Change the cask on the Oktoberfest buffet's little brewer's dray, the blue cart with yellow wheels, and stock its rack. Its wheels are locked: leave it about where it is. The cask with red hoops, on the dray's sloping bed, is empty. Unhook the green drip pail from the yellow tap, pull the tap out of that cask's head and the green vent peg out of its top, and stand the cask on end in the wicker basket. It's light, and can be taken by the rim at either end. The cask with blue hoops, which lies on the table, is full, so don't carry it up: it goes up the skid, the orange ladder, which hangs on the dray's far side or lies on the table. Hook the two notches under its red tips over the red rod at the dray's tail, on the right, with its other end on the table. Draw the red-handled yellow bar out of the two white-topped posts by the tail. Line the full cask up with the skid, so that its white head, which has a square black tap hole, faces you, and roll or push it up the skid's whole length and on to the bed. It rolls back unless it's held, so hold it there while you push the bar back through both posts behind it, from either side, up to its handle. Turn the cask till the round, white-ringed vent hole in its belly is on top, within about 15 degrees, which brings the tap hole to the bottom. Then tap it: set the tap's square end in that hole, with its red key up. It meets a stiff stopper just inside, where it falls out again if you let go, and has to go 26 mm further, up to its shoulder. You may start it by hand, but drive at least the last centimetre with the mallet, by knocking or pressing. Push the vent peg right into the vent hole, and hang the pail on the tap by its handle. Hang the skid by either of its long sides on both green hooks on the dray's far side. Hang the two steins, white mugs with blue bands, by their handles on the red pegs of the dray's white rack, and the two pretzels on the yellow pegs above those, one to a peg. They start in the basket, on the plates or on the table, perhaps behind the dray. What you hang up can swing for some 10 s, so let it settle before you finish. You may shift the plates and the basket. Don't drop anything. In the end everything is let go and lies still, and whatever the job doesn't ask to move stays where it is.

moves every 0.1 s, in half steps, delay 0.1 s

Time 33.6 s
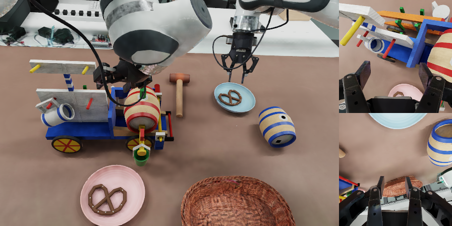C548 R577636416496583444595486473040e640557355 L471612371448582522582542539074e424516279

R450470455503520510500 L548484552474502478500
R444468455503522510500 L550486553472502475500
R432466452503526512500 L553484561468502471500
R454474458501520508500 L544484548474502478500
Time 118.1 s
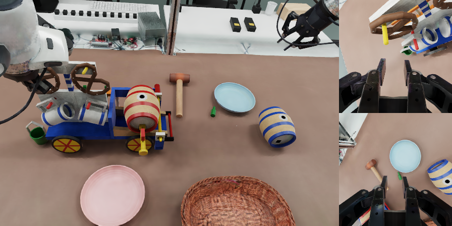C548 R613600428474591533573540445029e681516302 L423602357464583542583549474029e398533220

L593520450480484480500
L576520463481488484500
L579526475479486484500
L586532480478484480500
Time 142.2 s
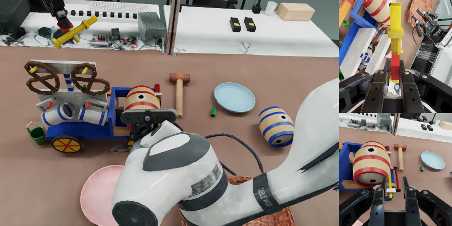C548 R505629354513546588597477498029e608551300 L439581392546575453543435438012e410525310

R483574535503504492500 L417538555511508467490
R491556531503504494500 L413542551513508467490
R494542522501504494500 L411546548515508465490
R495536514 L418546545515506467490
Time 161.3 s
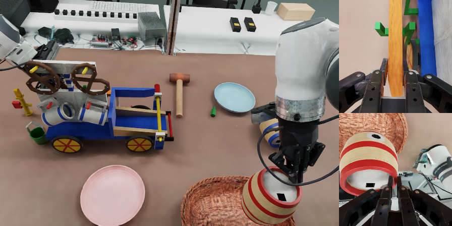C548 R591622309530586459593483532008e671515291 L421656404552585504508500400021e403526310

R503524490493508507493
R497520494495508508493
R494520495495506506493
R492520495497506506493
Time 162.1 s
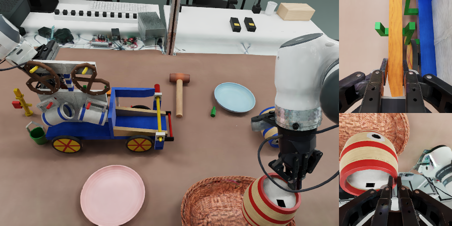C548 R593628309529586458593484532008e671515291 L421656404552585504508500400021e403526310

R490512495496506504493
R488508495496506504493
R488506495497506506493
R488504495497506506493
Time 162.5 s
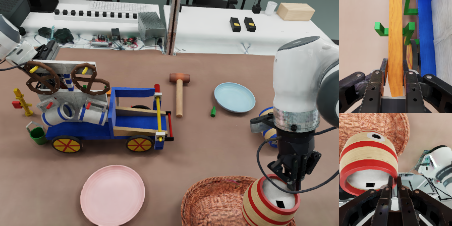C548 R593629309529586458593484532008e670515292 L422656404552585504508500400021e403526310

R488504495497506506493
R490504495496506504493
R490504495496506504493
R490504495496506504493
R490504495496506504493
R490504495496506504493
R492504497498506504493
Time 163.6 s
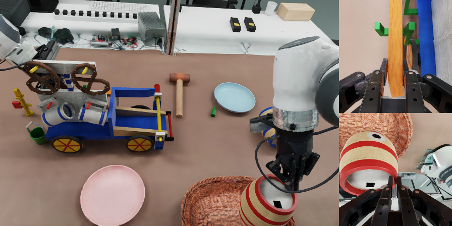C548 R592629308526586456595486530008e670515292 L422656404552585504508500400021e403526310

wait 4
R500508502504494500493 L500488500
R498518502506488499493 L500478502
R498528504510480497493 L500466502
R499536508512474495493 L502456504
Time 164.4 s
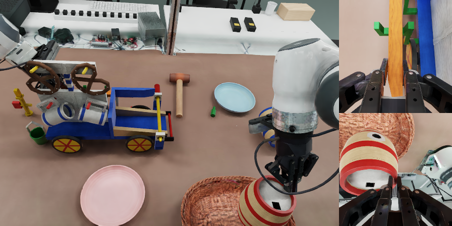C548 R591631307527586457594487532008e669515292 L421656404551586503507500400021e403525309

R499546512514472495493 L504448504
R499552514512474495493 L504446504
R499540512510480495493 L504456504
R501538510509486495493 L504468504
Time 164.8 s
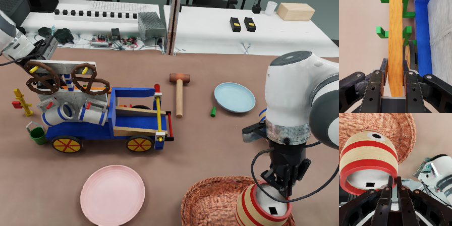C548 R590637308532588465590484541008e666516293 L421651404551586503507500400021e404524307

R503536510506490497493 L506480505
R503534510506492497493 L506486505
R505528510504492496493 L506488505
R505524509504492496493 L506488505
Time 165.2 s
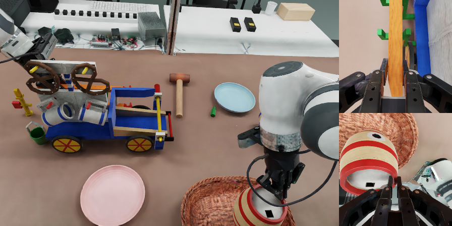C548 R590642308533588465589484542008e663516295 L421650404551586504507500400021e404524306

R503522508506494497493 L506488505
R503522508506494497493 L506488505
R503518508506494497493 L506488505
R505518509506494497493 L504490502
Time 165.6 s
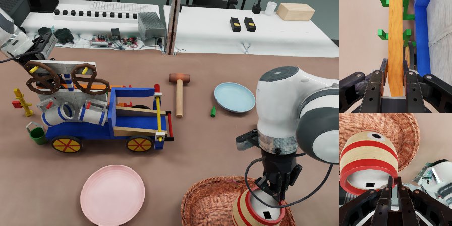C548 R590644308533588465589484542008e661516296 L421649404551586504507500400021e404524306

R503520508506494497493 L504494502
R505516509506494497493 L504498502
R505512509506494497493
R505508509506494497493
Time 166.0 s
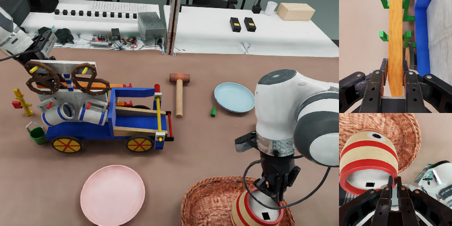C548 R590646308533588465589484542008e660517296 L421648405551586504508500400021e404523305

R503506508506494497493
R503504508506494497493
R501504506504494498493
R502504504
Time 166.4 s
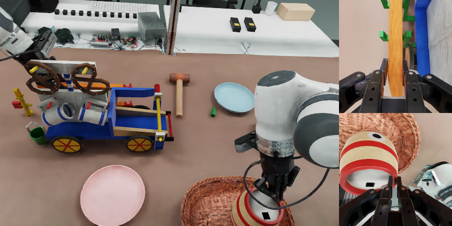C548 R590646308533588466589483543008e660517296 L421648405551586504508500400021e404523305

R502504504
R502502504
R502502504
R502502504
R502502504
R502502504
R502502504
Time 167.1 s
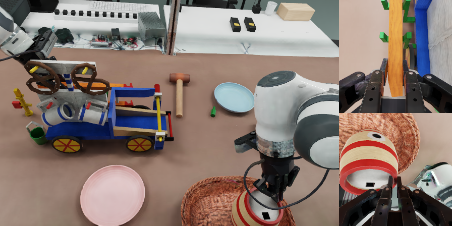C548 R591646308534588468588482544008e660517296 L422648405552585504508500400021e404523305

hold
hold
hold
hold
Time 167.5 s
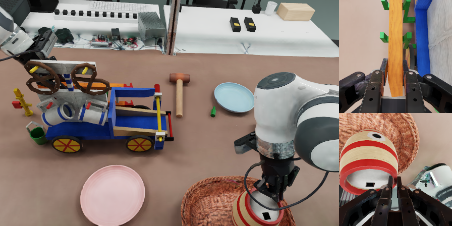C548 R591647309535588469587482545008e660517296 L422648405552585504508500400021e404523305

hold
hold
hold
hold
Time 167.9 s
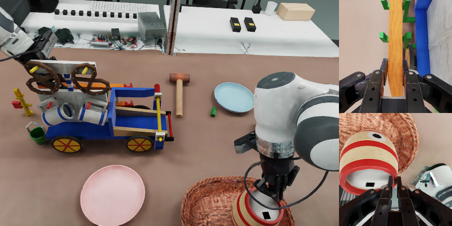C548 R591647309535588468587482545008e660517297 L422648405552585504508500400021e404523306

hold
R498500500500502500519 L498498524
R498500500500502500519 L496494546
R498500500500502500519 L494488570
R498500500500502498509 L494484586
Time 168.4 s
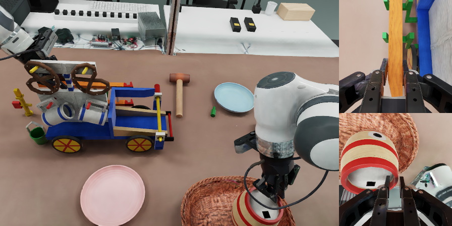C548 R591646309534588468588482545027e660517297 L421646410552585506508502400021e403525308

R491480505 L501458574
R483460513 L509432559
R473436530502506500500 L532410549492494501490
R468422545504512502500 L552398545488486501490
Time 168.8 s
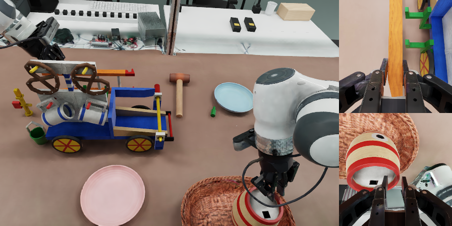C548 R588643311533589469588482544027e660517297 L423639419554584507510502401021e403526311

R473434554508520505500 L567410540486480501490
R483450557510524505500 L571424534484476501490
R495464554512528505500 L570438530484476501490
R505476539510520503500 L549456518488482501490
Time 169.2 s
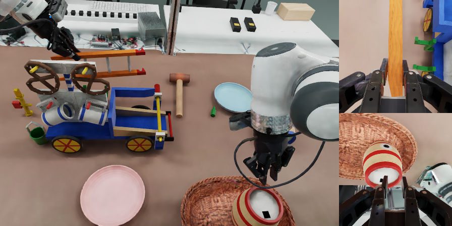C548 R582635320527591469593484532027e661516297 L435626427556583509523495403021e405526311

R503478538511522507500 L551460513488480501490
R498480542513524509500 L557458509488474499490
R494478550513530511500 L571452510486470499490
R503482538511522509500 L556458507490476499490
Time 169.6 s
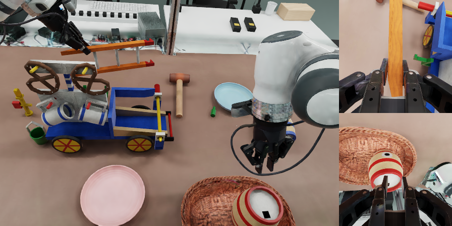C548 R579633326520594471597486520027e662516297 L444621429556582510534488407021e408526310

R502482540509524509500 L562458500492476497490
R500482540509526511500 L567458494490472495490
R496482546511530511500 L575458489490468495490
R496480548509532513500 L582460477488466495490
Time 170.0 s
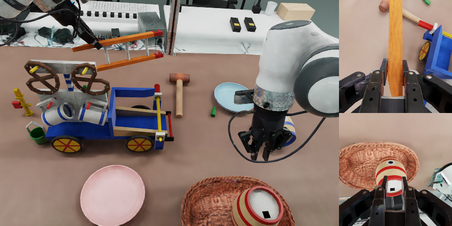C548 R577632333512596473599489507027e664516297 L455616430557581513545482413021e411524308

R494478548509534513500 L585462465488464495490
R494478548507536515500 L584464457488464495490
R492478545505536514500 L581466451488464495490
R490478543503536516500 L579468447488464495490
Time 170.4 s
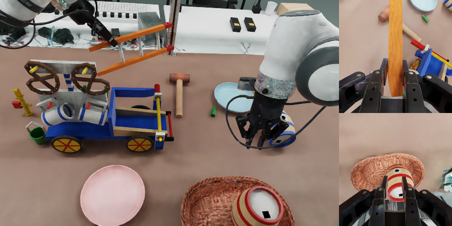C548 R575630341504597477600494492027e665516297 L467612427558579517557475421021e414522303

R490478541503536516500 L577468445490464495490
R496480526501526514500 L550476456494474497490
R496480526501526512500 L548478454494474497490
R494478528501528514500 L551478450492472495490
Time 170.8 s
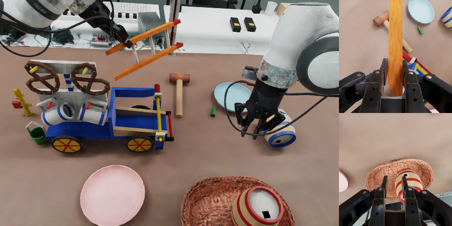C548 R573629348496598479598499479027e665516298 L479609421558578521566470431021e417520297

R491478535501534516500 L561476445491468493490
R496480526499526514500 L548478454494476495490
R496480528499526514500 L549480448494474495490
R493480532499528514500 L549480444495472493490
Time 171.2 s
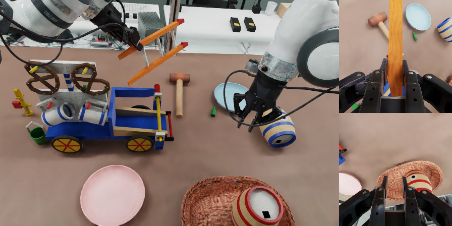C548 R570627355487597481593506465027e666516298 L489607414559577525573463443021e420518291

R491478537499532516500 L558480437493468493490
R494480528499526512500 L545482444496476496490
R493480530497526514500 L548482440497474494490
R489480533497528514500 L548484438495472491490
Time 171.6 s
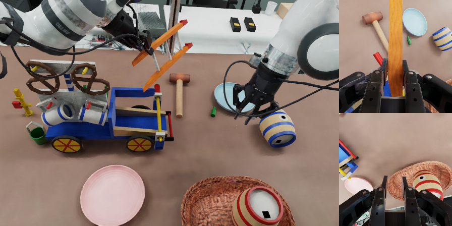C548 R568625360480597483589510455027e666516299 L497606408558576529578458453021e421517286

R486478541497532516500 L552486430495468491490
R491482531497526514500 L539486441497476494490
R489484533495526514500 L540490437497474494490
R487484537495528516500 L538494435497472492490
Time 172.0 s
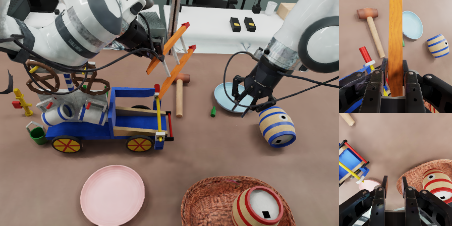C548 R567623366473595486581515444027e666516299 L506607400558574534581453465021e423516280

R482484545494532518500 L543500427495468490490
R487488537495524514500 L534498439497476494490
R484490541493526513500 L530504434499476492490
R480490546491530515500 L528506434499474490490
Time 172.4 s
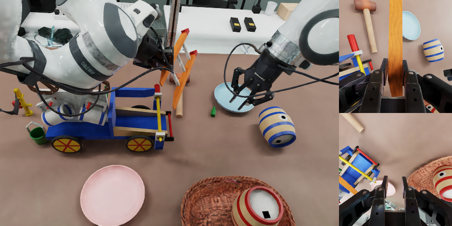C548 R565621371465593489573520434027e666516300 L513609391556573539583448478021e425516276

R477490552490530517500 L528510434499474490490
R474488566490536519500 L528512430499476492490
R469486576488540523500 L528510436499478492490
R466484583486544525500 L518500457501484494490
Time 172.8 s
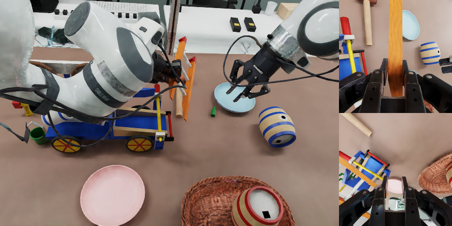C548 R562618379455589492559523422027e665516302 L518613381555571544582443490021e426516274

R466482587484546527500 L510494479502492498490
R466482589482546526500 L502490496
R464482589479544528500 L498488504
R464482591479544528500 L498488504
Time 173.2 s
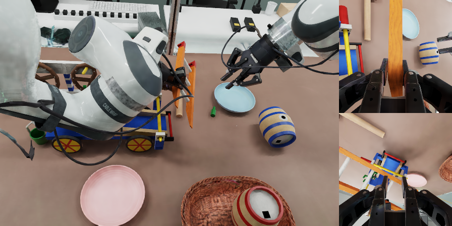C548 R557615393441581498534523409027e662518307 L519614378554571545582443492021e426516273

R464482591479542530500 L498488504
R464482593477542530500 L498488504
R466482593475540530500 L498488504
R465480595475540532500 L500488502
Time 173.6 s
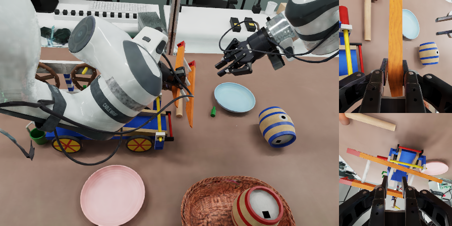C548 R552612403431572502515517403027e658519312 L519614378554571546582443492021e426516273

R465480595475538532500 L500490502
R476488570482528524500 L502490500
R469498557484522519500 L502492498
R464504547486518517500 L502492498
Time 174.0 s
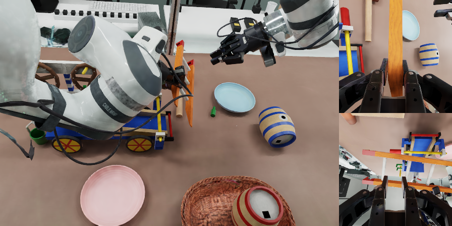C548 R549610414423564507498508400027e655522318 L518614378553571546582443493021e426516273

R460506543487516515500 L502492498
R462508539489514513500 L502492498
R465512531491510511500 L502492498
R468512523495508508500 L502492498
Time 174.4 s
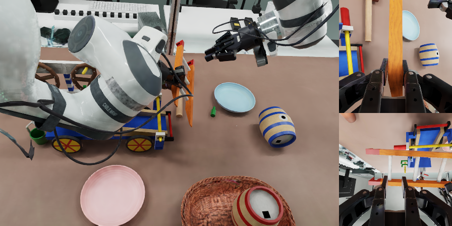C548 R544612418421560508493503400027e652524321 L519614378554571546582443493021e426516273

R472510518497506506500 L502492498
R477508514497506506500 L502492498
R477508512497506506500 L500494498
R479508512497506506500 L500496500
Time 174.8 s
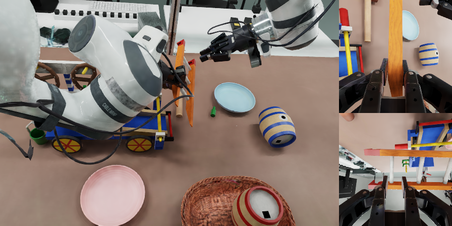C548 R540614419420560508492502400027e649526324 L519613378554570547582443492021e426516273

R481508510498506504500
R485506511500506504500
R489502509500506504500
R493500509500504504500
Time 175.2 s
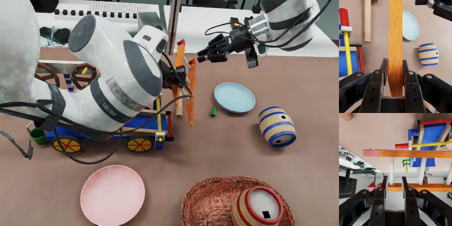C548 R539615419420560508491502400027e648526325 L519613378554570547582443492021e426516273

R493498507498504504500
R495498508498504504500
R495500508498504504500
R495500506498504504500
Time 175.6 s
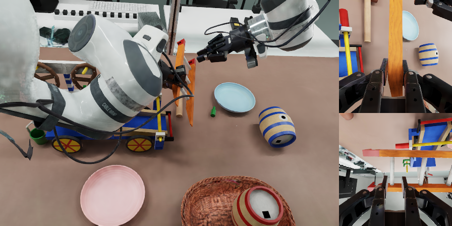C548 R539614419420559508491502400027e648527325 L519612378554570547582443492021e426516273

R495502506498504504500
R495502506498504504500
R495500506498504504500
R495500506498504504500
R495500506498504504500
R495500506498504504500
R495500506498504504500
R495500506
R497500506
R499500506
R502500504
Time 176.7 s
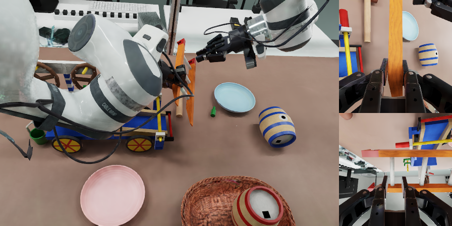C548 R538615420419559509490501401027e648527325 L519612378554570547582443492021e426516273

R504500504
R502498502
hold
hold
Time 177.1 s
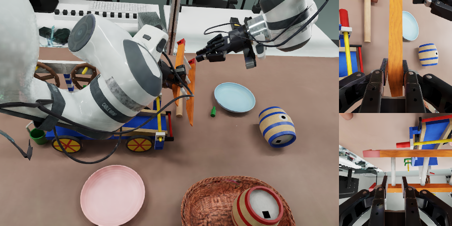C548 R538614420419558509489501401027e648527326 L519613378554570547582443492021e426516273

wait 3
R494508501502500502506
R484516503502500502506
R474524504502500502505
R467528505
R475522506
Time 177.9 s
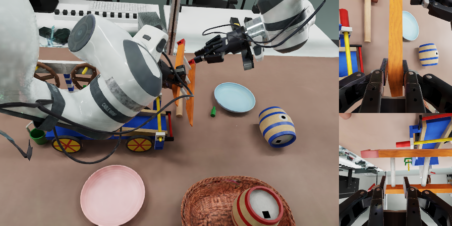C548 R535617420419557509488500401032e646529327 L519613378554570547582443492021e426516273

R475520508
R477516506
R477512506
R482510502
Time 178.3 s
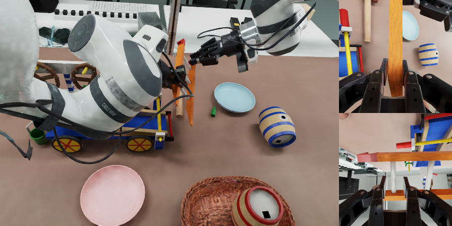C548 R532620421419557509488499401032e644531329 L519613378554570547582443492021e426516273

R484510503
R484510503
R482510500
R480512500
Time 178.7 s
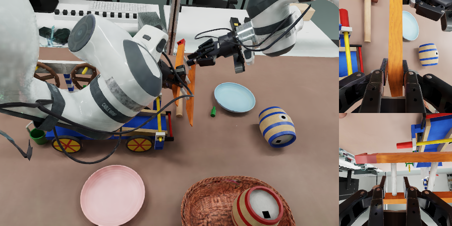C548 R531621422418557509488499401032e643532330 L519613378554570547582443492021e426516273

R484510501
R488506499
R492504499
R494502497
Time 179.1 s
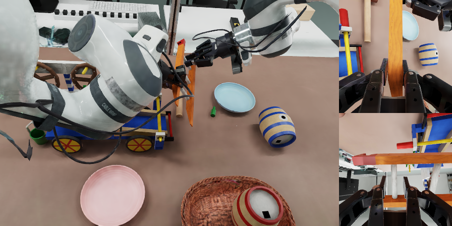C548 R529622422418557509488499401032e642533331 L519613378554570547582443492021e426516273

R494500497
R494502497
R494502497
R496502498
R496502498
R496502498
R496502498
R496502498
R496502498
R498502498
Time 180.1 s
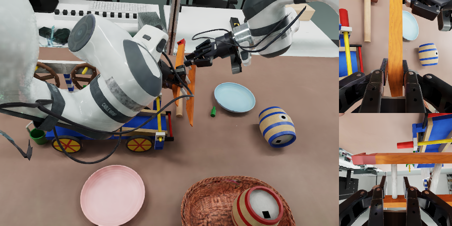C548 R529622422418557509489501401032e642533331 L519613378554570547582443492021e426516273

hold
hold
hold
hold
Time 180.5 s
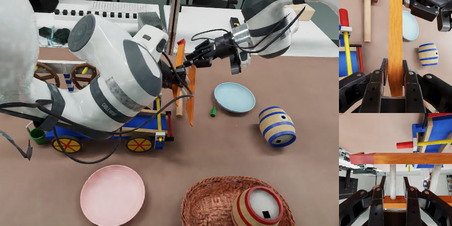C548 R528622421419557510489501401032e642533331 L519613378554570547582443492021e426516273

hold
hold
hold
hold
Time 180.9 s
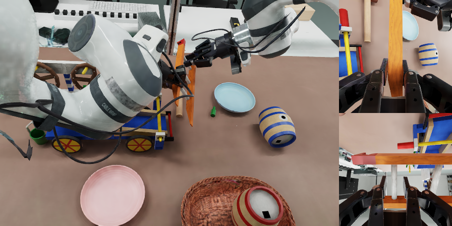C548 R529622422419557510489501401032e641533331 L519613378554570547582443492021e426516273

R498500498500500500468
R500500498500500500468
R500500500500500500469
R500500498500500500485
